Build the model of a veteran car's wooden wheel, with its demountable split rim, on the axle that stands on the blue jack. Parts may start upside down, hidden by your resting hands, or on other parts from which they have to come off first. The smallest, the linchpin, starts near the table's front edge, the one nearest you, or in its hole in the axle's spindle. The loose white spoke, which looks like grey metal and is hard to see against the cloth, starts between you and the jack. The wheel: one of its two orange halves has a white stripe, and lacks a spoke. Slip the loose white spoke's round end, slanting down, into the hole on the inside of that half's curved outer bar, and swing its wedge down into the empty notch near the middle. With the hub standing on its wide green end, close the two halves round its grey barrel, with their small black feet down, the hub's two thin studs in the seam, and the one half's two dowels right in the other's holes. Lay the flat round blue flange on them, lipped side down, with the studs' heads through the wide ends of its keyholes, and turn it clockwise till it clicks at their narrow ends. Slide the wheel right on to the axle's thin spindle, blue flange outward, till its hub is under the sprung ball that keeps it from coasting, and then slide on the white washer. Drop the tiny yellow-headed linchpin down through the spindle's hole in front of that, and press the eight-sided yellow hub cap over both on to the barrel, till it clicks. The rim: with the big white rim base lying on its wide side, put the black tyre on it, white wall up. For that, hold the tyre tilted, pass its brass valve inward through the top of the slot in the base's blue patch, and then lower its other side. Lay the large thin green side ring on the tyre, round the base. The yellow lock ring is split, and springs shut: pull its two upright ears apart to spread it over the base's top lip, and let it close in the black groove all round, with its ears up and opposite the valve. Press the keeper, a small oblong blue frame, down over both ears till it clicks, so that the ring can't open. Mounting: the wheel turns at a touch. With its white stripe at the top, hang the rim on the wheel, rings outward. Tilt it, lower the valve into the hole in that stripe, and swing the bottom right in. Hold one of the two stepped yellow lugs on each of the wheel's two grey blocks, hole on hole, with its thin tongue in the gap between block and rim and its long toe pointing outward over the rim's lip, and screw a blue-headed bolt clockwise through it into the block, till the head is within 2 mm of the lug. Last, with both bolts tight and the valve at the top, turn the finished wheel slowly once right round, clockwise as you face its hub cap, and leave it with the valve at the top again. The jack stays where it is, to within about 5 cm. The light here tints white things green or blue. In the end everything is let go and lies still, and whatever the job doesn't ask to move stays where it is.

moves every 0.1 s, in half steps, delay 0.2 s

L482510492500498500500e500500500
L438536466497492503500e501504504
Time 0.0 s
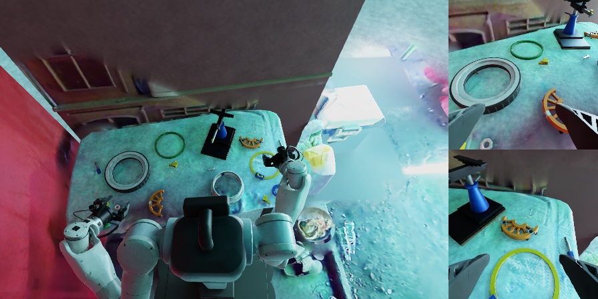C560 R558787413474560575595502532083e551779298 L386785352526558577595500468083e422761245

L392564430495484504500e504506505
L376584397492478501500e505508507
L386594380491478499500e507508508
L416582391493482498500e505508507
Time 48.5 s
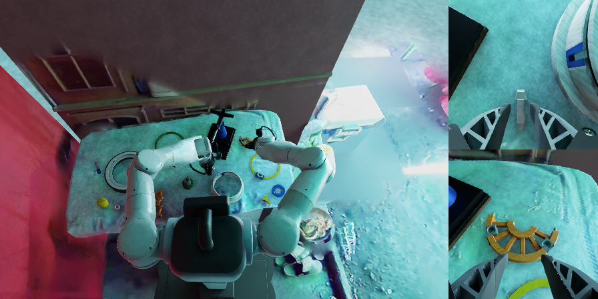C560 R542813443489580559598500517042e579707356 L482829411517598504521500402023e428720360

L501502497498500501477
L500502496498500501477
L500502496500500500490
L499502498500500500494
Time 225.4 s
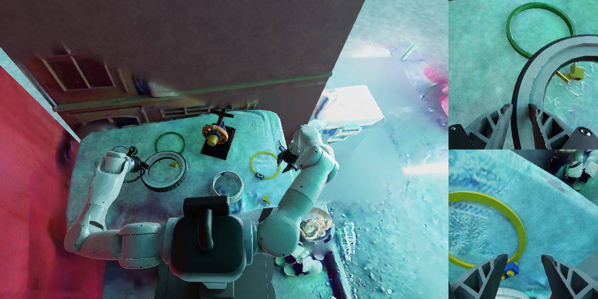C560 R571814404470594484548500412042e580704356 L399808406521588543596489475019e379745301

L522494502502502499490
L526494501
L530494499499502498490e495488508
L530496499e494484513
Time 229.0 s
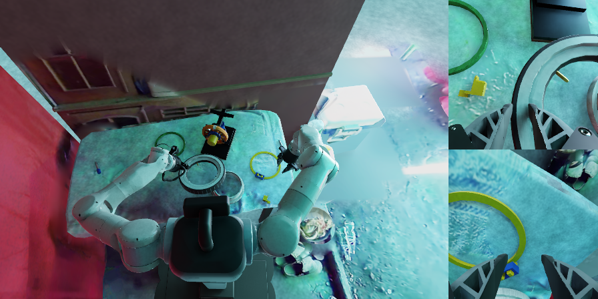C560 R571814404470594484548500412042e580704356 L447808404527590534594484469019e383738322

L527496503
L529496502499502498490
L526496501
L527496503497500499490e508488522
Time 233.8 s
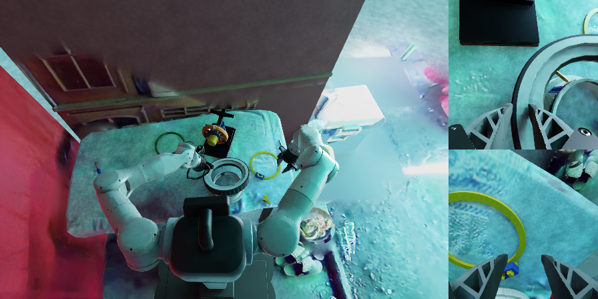C560 R571814404470594484548500412042e580704356 L479811403535591522589474463019e397731343

L497512497
L497510497
L499510496501498502490
L498512494
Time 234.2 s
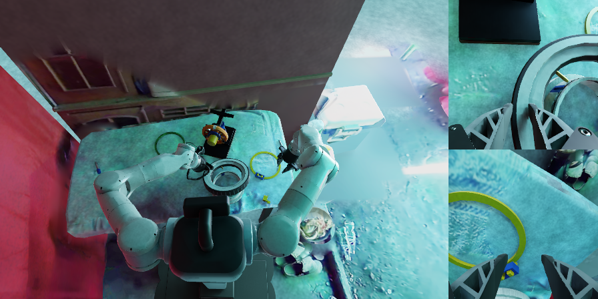C560 R571814404470594484548500412042e580704356 L478812403535591522589474463019e397732343

L497512493e499494503
L498510494e499492503
L497508499
L499508498
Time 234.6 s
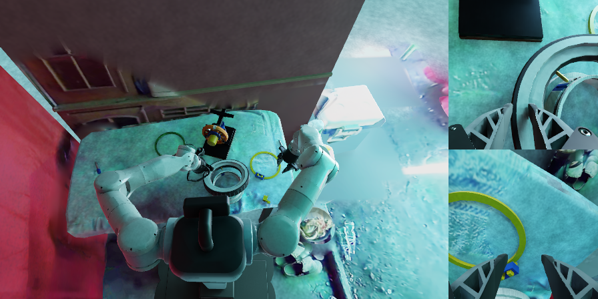C560 R571814404470594484548500412042e580704356 L478814402534591523590475463019e397732343

L497508499
L499510496
L500512494501500502490
L502512493
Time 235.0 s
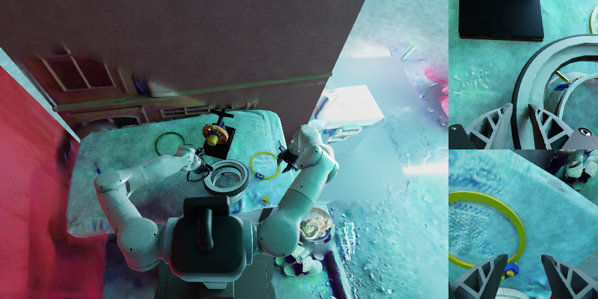C560 R571814404470594484548500412042e580704356 L478814402535591523590475463019e397731343

L502510493
L502510493
L500508496
L502508493503500501490
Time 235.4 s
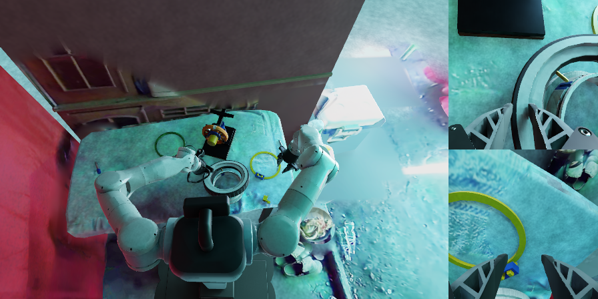C560 R571814404470594484548500412042e580704356 L478816402534591524590476464019e397732343

L503506492
L502508489
L499508492
L498506490
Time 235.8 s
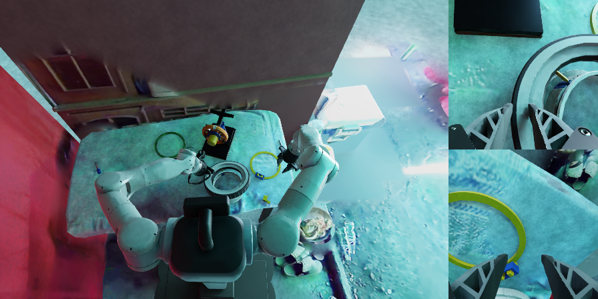C560 R571814404470594484548500412042e580704356 L479816401534591525590476463019e397733342

L500506489
L500506489
L500506489
L500504489
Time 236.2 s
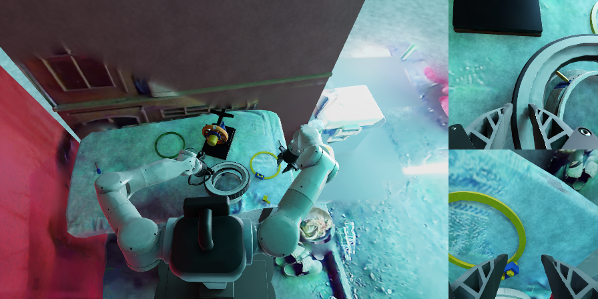C560 R571814404470594484548500412042e580704356 L479817400534591525590476463019e397733342

L500504489
L502504489496500500490
L502504489
L499504492
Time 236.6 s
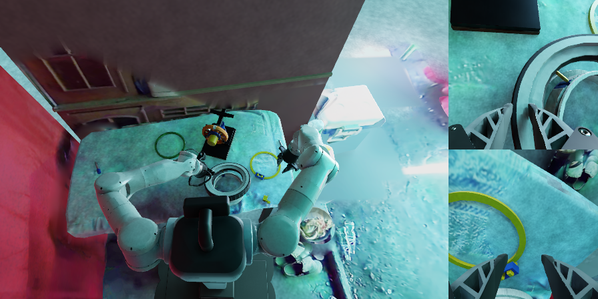C560 R571814404470594484548500412042e580704356 L480817399534591525590476463019e397733342

L498502494
L499502496
L499504496
L499504498
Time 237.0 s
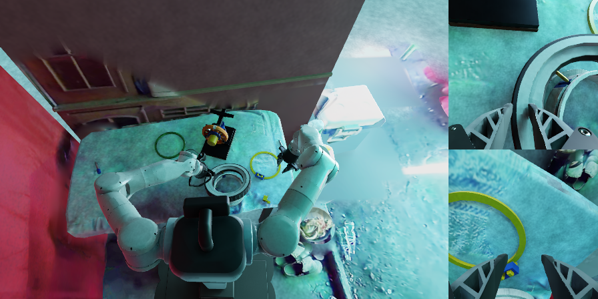C560 R571814404470594484548500412042e580704356 L480817398534591524590476464019e397733342

L499504498
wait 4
L500496504503504501490
L497492510506506504490
L498488511503504503490
L499484509
L498488507
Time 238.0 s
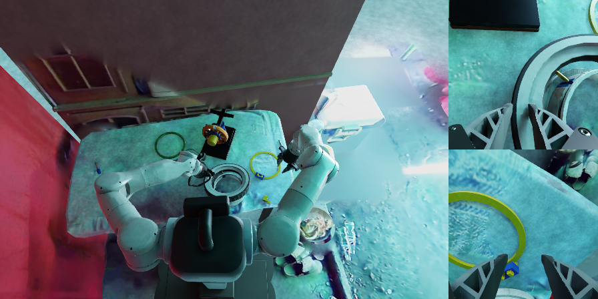C560 R571814404470594484548500412042e580704356 L479817398533591524590478461019e397733342

L498494507
L499498503
L499498503
hold
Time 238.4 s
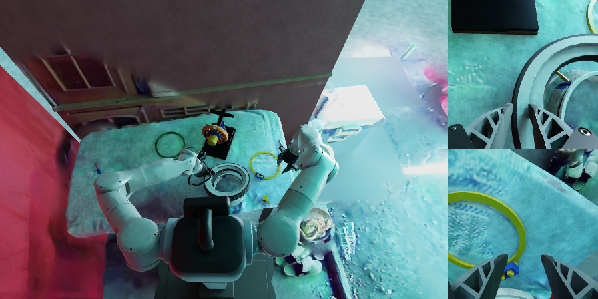C560 R571814404470594484548500412042e580704356 L479815399533591524589478461019e397732342

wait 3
L500500500
L501504497499498498490
L500506496
L502508493
L502508493500498500490
L502506495
L502506493
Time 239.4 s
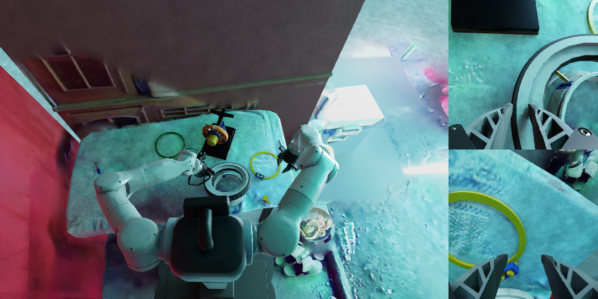C560 R571814404470594484548500412042e580704356 L479816399533591524590477462019e397732342

L501506491
L503508490501500502490
L501508491
L503506490
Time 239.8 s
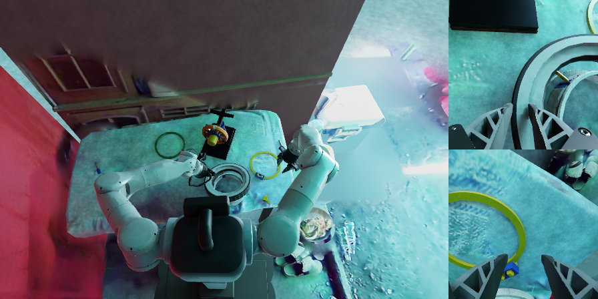C560 R571814404470594484548500412042e580704356 L480816398533591525590478462019e397733342

L505504490
L503504490
L503504490
L502502489
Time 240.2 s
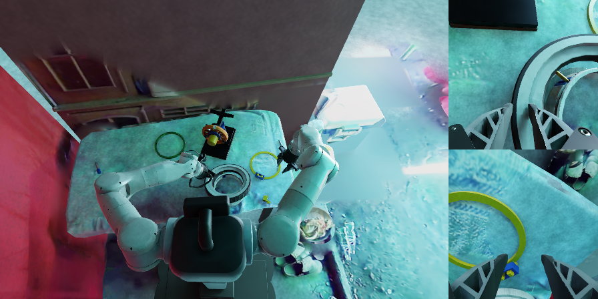C560 R571814404470594484548500412042e580704356 L480817397533591525590478462019e397733342

L502502489
L502502489497500499490
L503504490
L502504493
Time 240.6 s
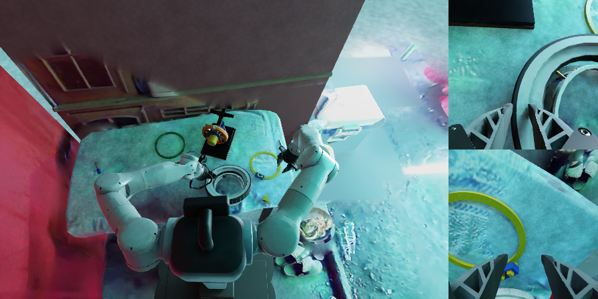C560 R571814404470594484548500412042e580704356 L481816395533591525590478462019e396733341

L502502493
L500502496
L499504498
L499504498
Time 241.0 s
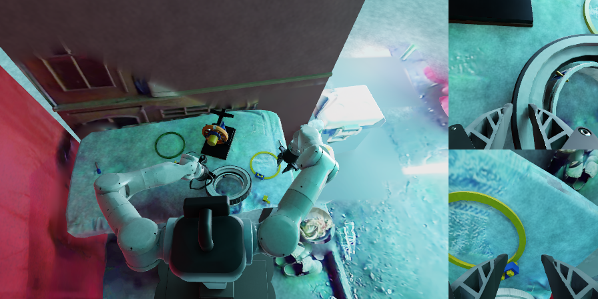C560 R571814404470594484548500412042e580704356 L481816395533591525590478462019e396733341

L499504498
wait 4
L499498498505500502490
L501496497510502505490
L502496495512504504490
L502496495514502503490
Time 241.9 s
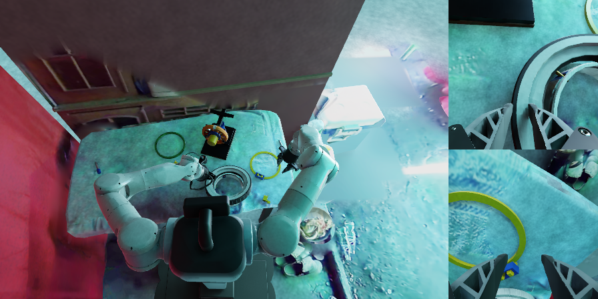C560 R571814404470594484548500412042e580704356 L481817394532591527590480462019e396733341

L500496496515500505490
L503496492513502506490
L503498492513502506490
L502498495512500504490
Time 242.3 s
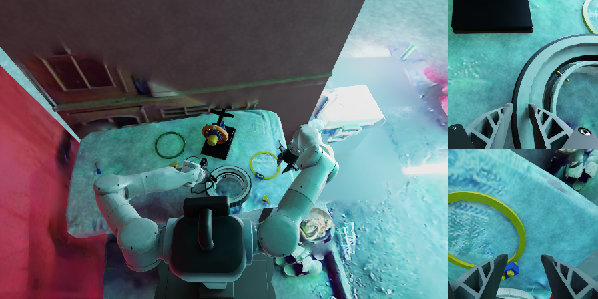C560 R571814404470594484548500412042e580704356 L481816394529589536590487459019e395734340

L502498495512500504490
L502498495515500505490
L502502495515502505490
L503504492513502506494
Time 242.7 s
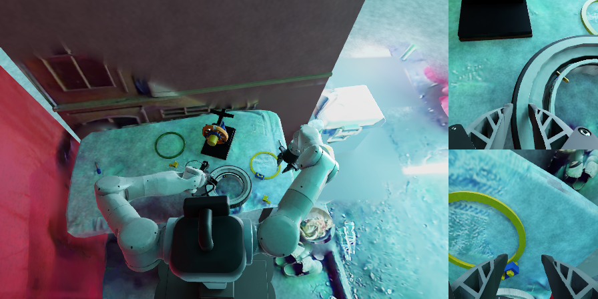C560 R571814404470594484548500412042e580704356 L481815393526586545591494458016e396735340

L503504492512500504500
L500500500500500500500
L500500500500500500500
L500494506
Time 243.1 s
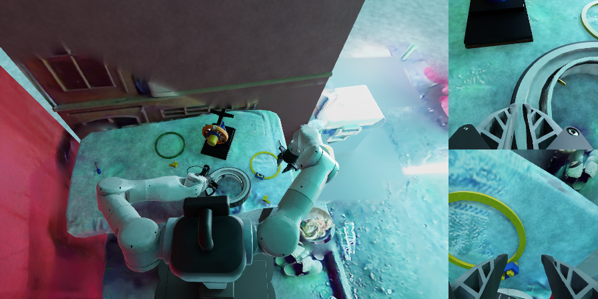C560 R571814404470594484548500412042e580704356 L481816393523582553591501458007e396737339

hold
L499500498500500500508
L500500500500500500508
L500502500500500500505
